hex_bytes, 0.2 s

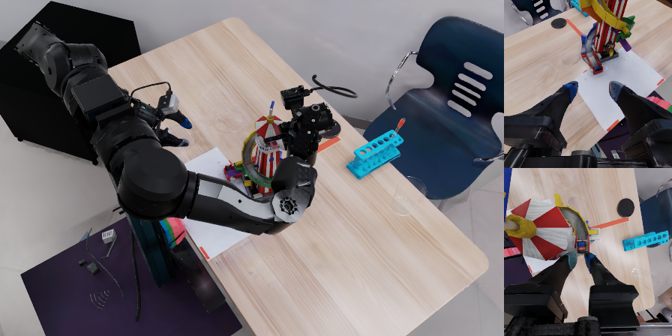R 105 860 683, -11 88 45, 96 -3 29, 12. L -158 946 763, 83 55 -5, -6 0 -100, 51. Camera 1094, 1 82 57, 100 -1 0

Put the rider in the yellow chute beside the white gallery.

7DC8128118018517D1FFF80080080080080080071C
